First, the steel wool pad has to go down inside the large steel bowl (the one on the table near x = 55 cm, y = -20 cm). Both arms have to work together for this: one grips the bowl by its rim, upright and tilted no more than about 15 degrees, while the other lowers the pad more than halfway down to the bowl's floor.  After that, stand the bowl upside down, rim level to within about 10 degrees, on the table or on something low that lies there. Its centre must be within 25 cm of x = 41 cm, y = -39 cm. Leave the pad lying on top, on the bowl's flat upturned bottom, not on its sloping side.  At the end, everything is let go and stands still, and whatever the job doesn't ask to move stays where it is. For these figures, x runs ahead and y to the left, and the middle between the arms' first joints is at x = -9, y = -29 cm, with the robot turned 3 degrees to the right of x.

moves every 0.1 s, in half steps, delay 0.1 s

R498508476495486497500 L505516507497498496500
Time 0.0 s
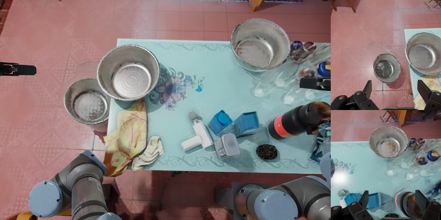C572 R613644322502588547600500495087 L392646332505589546600497493087

R498516454490472492500 L511532514497498494500
R497528425483450487500 L519556527492494489500
R495536403478432482500 L527576536489492484500
R495542393473416476500 L534594543484488479500
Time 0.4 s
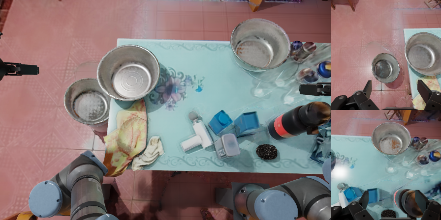C572 R612646316499590543600496509087 L394650334507589545600494495087

R496546389469406475500 L537606548481486473500
R496552391466400472500 L542612551478484469500
R497558395466396472500 L542616553476484468500
R499564403464396472500 L544618553476482466500
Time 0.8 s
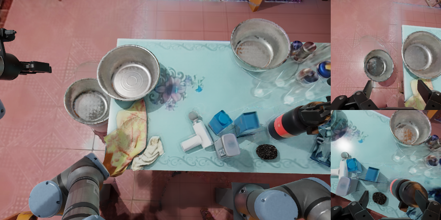C572 R612652304496595532590490543087 L398661339514591539599484501087

R500570411464394472500 L546618553473482464500
R501580418464394472500 L548618550473482462500
R503588426464394472500 L549620548473482462500
R505600436464394472500 L551620546473482464500
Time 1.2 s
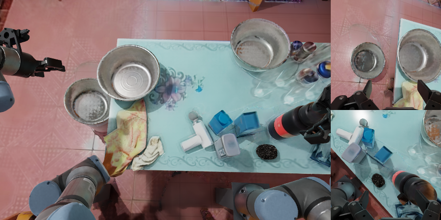C572 R612661292498599513557490582087 L404677347527592529594469512087

R508610444464394472500 L553620543475482464500
R510632453467400474500 L554618539476482466500
R514650463469406475500 L555614537478484469500
R515676473478432482500 L555608533481486473500
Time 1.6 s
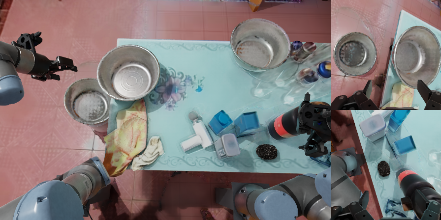C572 R612673286505600501521498598087 L409690351537590523588458521087

R516696479486454488500 L552602529484488477500
R516700485493474493500 L549592524487492482500
R516696487495486497500 L544586520492494487500
R514674489498494498500 L540574517495496493500
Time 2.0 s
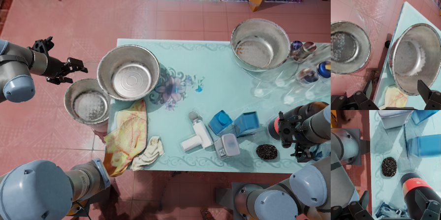C572 R614699283512599495498505600087 L416703355545587518582451530087

R512654490 L535566514
R511608492 L526548509
R507570495 L518532507
R506538497 L511518504
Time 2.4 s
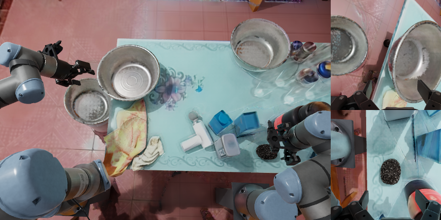C572 R616715282512599495496505600087 L419710357546587518581450531087

R504520497 L507508503
R502510500 L504504501
R500504500
hold
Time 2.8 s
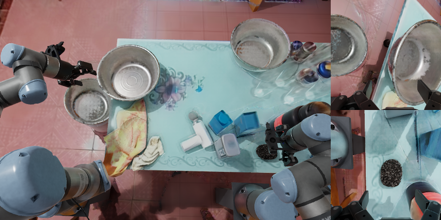C572 R616718282512599495497505600087 L420712357546587518581450531087

hold
hold
hold
hold
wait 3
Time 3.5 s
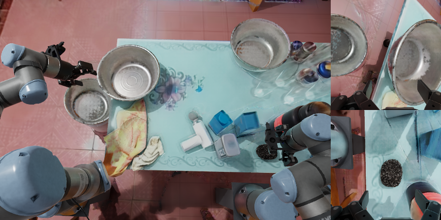C572 R616718282512599495497506600087 L420712357547587518581450531087

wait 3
R502522500 L507514503
R502544500 L515528505
R502578498 L526546509500500500493
R502604498 L536560510500500500493
R502612498 L539564511500500500475
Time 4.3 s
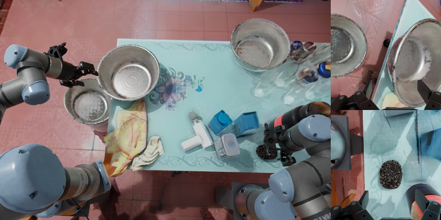C572 R616723282512599495496505600087 L422715358546587518581450531087

R502614498 L537562512500500500475
R501602496 L532558510500500500464
R501590496 L530552509500500500468
R503564495500500500491 L522538508500500500460
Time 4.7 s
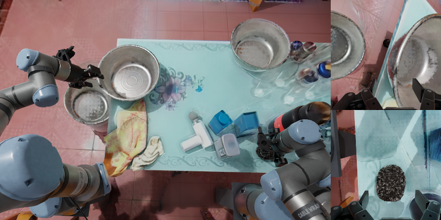C572 R616736282512599495496505600087 L426722359546587518581450531062

R502544498500500500491 L515526505500500500464
R502526498500500500460 L511518504500500500460
R502516498500500500460 L506512501500500500460
R502510498500500500460 L504508501500500500460
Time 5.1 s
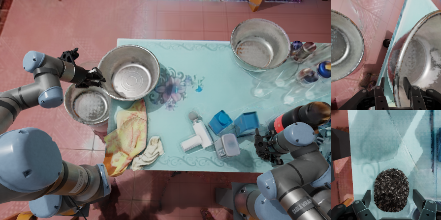C572 R616741282512599495496505600078 L428726360546587518581450531029

R502506498500500498460 L502504500500500500471
R502504498500500498460 L502502500500500500480
R502504498500500498460 L502502500500500500489
R502502498500500500460 L502502500500500500489
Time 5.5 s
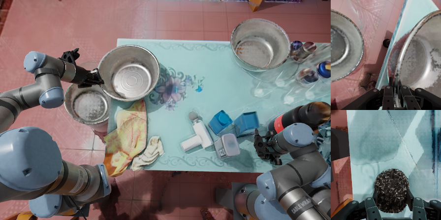C572 R616742282512599496496505600054 L428726360546587518581450531011

R502502498498500500460 L502502500500500500489
hold
hold
hold
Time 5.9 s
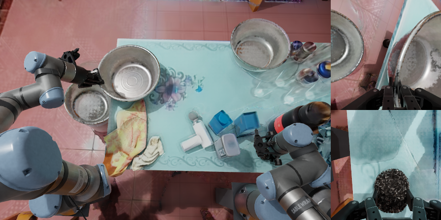C572 R616742282513599495496506600054 L429726360546587518581450531011

hold
hold
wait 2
R498468502
R498440502
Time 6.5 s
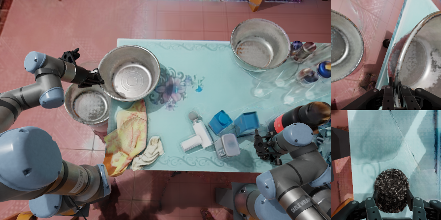C572 R616742282512599495496506600054 L429726360546587518581450531011

R498392502
R498354502
R498322502
R500300500
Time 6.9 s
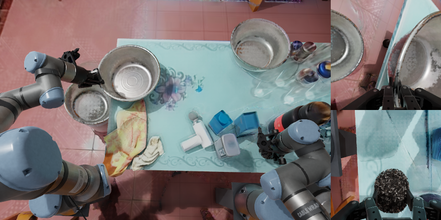C572 R616729282513599494496506600054 L429726360546587518581450531011

R485292507
R470288516
R430318539502504500490
R395348560502506500490
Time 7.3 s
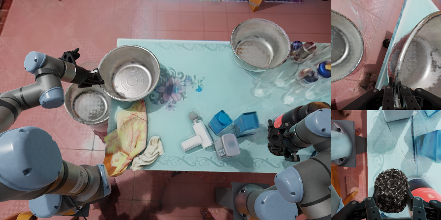C572 R614705284512599494497506600054 L429726360546587518581450531011

R360398580502512500490
R336436595502518500490
R320464604500524500490
R310482608500530502490
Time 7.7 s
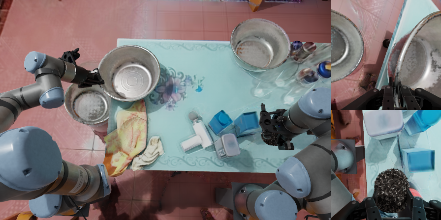C572 R597693294513599494502506600054 L429726360546587518581450531011

R307490610500534502490
R305496611500536502490
R305498613502538500490
R305498613502540500490
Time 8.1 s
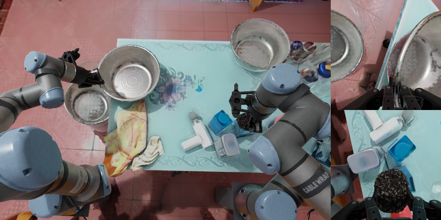C572 R575692307511599492516506598054 L429726360546587518581450531011

R305500613502540500490
R305500613500542500490
R305500613500542502490
R305500613500542502490
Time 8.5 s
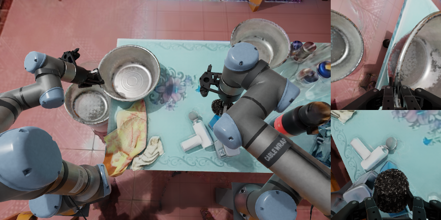C572 R552692320510599491533506594054 L429726360546587518581450531011

R305498613500540502490
R303498613502540500490
R303498613502538500490
R305500613502536500490
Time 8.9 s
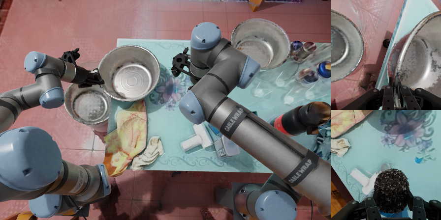C572 R528692334508599489549505587054 L429726360546587518581450531011

R305500611500532500490
R307500610500530500490
R307500610500524502490
R307500610500518502490
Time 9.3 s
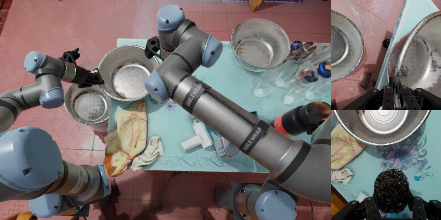C572 R505692348507599488560505580053 L429726360546587518581450531011

R307500610500510502490
R307502610
R314526607
R321552602
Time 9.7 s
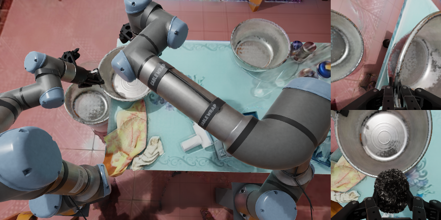C572 R485692360506599488563505577053 L429726360546587518581450531011

R358600581
R389642563
R430674539
R455692522
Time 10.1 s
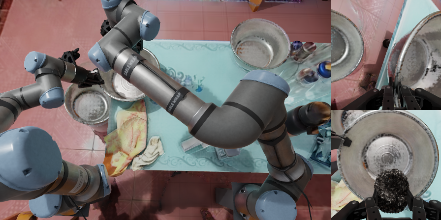C572 R466705371506599488563505577053 L429726360546587518581450531011

R475688511
R488680502
R494654499
R496630499
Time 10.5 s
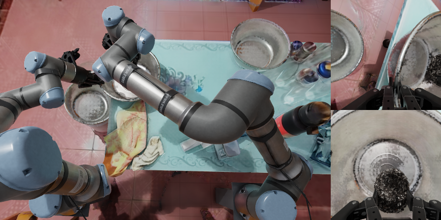C572 R463728373506599488563505577053 L429726360546587518581450531011

R498590498
R498558498
R498532498
R498516498
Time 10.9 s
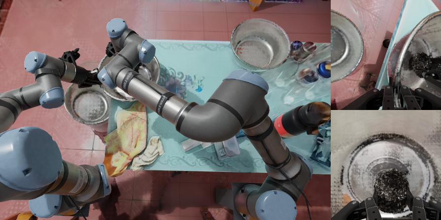C572 R463738373506599488563505577053 L429726360546587518581450531011

R498506498
hold
hold
hold
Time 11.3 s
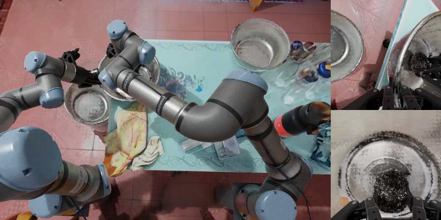C572 R463739372506599488563505577053 L429726360546587518581450531011

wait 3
R500468502
R500436502
R500386502
R498340502
R508306501
R518286501
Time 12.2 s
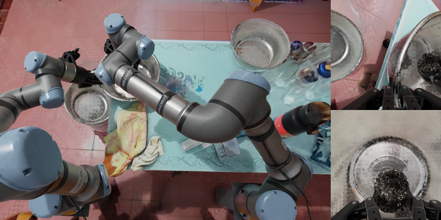C572 R463726372506599488563505577053 L429726360546587518581450531011

R562294497
R605308497
R653352494 L497472496496498509490
R690392494 L497442494493498518490
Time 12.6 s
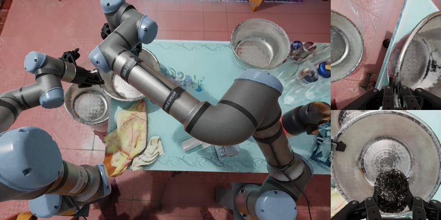C572 R470702372506599488563506577053 L429726360546587518581450531011

R714430492 L505400481485484531490
R728454489 L513364469483470540490
R734468488 L530350454476454547490
R738474487 L545344445474440549490
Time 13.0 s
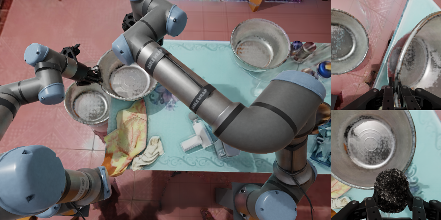C572 R496694371506599488563506577053 L430715357533593514584464540011

R740478487 L563356442470432548490
R740480489 L577368441470426546490
R740480489 L592384447467422541490
R740480489 L603398451466420539490
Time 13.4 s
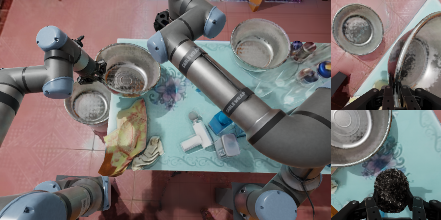C572 R524692370506599488563506577053 L438698350511599507573487567011

R738480487 L613410461463420533490
R738480487 L620420468461418530490
R725480488 L626428479460418526490
R715482487 L630434489459418522490
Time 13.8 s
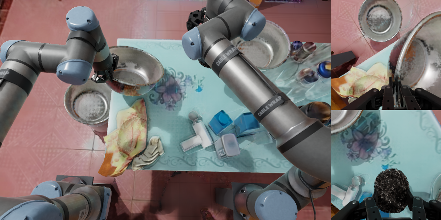C572 R553690369506599488563506577053 L452688345498600492547508588011

R689484488 L632442500457416518490
R665486490 L632446509456416514490
R617490493 L632452521455416508490
R576492494 L629456529454416504490
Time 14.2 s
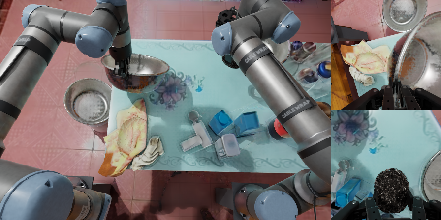C572 R574688368506599488563506577053 L467682346497596473513527595011

R544494496 L625460538453416500490
R524496498 L620464547455416496490
R512496500 L614468555453416490490
R508496501 L607470562455416486490
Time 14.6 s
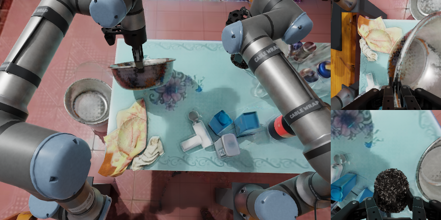C572 R579688367506599488563506577053 L483677350510589456481545587011

R504496499 L596466568456416482490
L589460573455416478490
L577454576457418473490
L569452577458420469490
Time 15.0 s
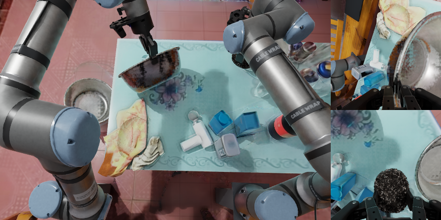C572 R580687367506599488563506577053 L494674358534578448458562566011

L557454577459422463490
L546458577460424458490
L534466573459430451490
L521474569459438444490
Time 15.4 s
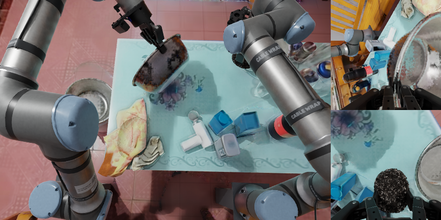C572 R580687367506599488563506577053 L502669367562562451452579538011

L506494566458456436490
L495514562459472430490
L482544558459484428490
L472564558460490428490
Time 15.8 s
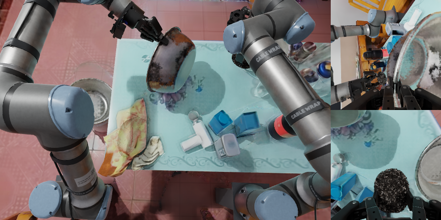C572 R580687367506599488563506577053 L503669373581537454467593518011

L463584553463492431490
L454598551465494433490
L449606546468494437490
L444610541469496439490
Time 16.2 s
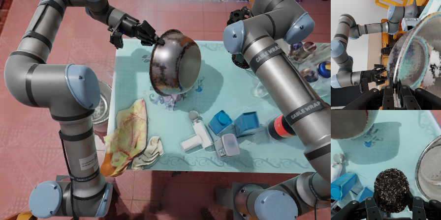C572 R580687367506599488563506577053 L498680380588501453499600500011

L455584531478496455490
L467556520484498470490
L480530514491498483490
L489512508496498491490
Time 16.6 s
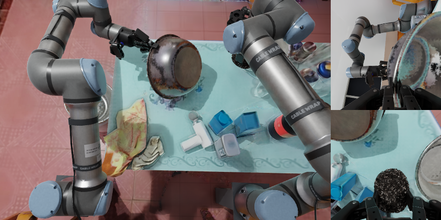C572 R580687367506599488563506577053 L493690383587481455517598491011

L495504505
L496500503
hold
hold
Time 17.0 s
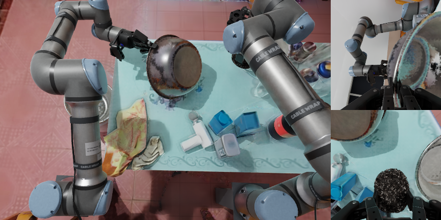C572 R580687367506599488563506577053 L493691383587479456519598490011

hold
hold
hold
hold
L492504503500502502514
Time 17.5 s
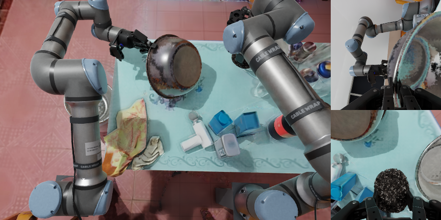C572 R580687367506599488563506577053 L493691383587479456519598490011

L483510509500500502507
L468518516501500504523
L457526522503500506523
L453538531499496514540
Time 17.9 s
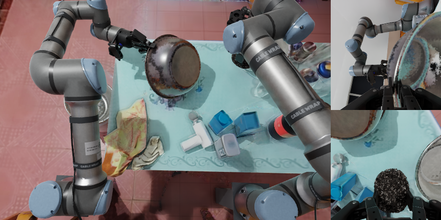C572 R580687367506599488563506577053 L490692385587480456518598491021

L454548537494494523533
L463556545486488535540
L475558551480484544540
L485562553474480549540
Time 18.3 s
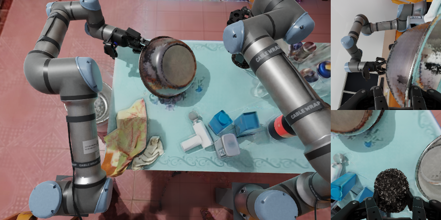C572 R580687367506599488563506577053 L485697388590487458509599488048

L494566554470476550534
L495572550467474551527
L494578546467472551517
L493582542463470552509
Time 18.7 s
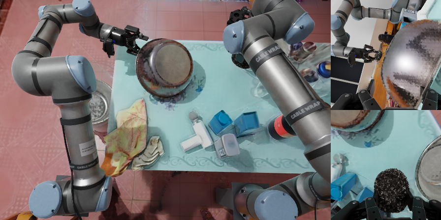C572 R580687367506599488563506577053 L484707395594504468487596475085

L491584540463466552500
L491586538461464552500
L488584537461462552500
L488582535460460550500
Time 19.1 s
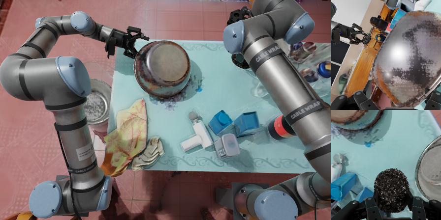C572 R580687367506599488563506577053 L483718400595521478471586458087

L486582533458458550500
L483582531460456550500
L481580530460454550500
L480574526462454550500
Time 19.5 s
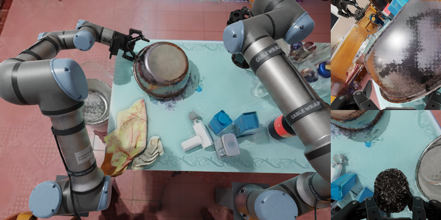C572 R580687367506599488563506577053 L481727403592536488464572441087

L480568524465454551500
L474558523469458552500
L468550524473462552500
L458534526482472546500
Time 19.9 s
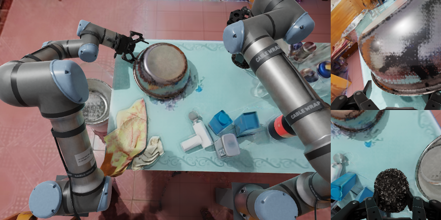C572 R580687367506599488563506577053 L478736406582557498462551423087

L450522527489482539500
L444512528494490534500
L443504531497494531500
L455502522500498522500
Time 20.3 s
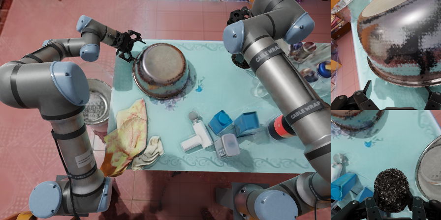C572 R580687367506599488563506577053 L472739410572570500461541418087

L468500516501498516500
L483500509499500508500
L491500504
L496498503
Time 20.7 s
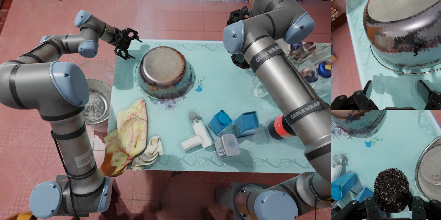C572 R580687367506599488563506577053 L468739411567574501459538417087

hold
hold
hold
hold
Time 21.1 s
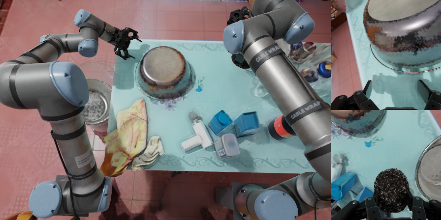C572 R580687367506599488563506577053 L468739412567574500459538417087

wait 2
R470506505 L486484499
R441510511 L471468497
R394516519 L449436497
R354522526 L434408496
R321526533 L425384491
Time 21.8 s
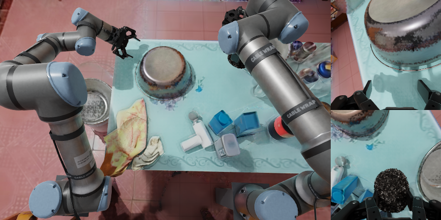C572 R572688369506599488564506577053 L464734411567574500459538417087

R299528534 L423366488
R285530535 L428354483
R277532536 L435346479
R273532537 L447352477
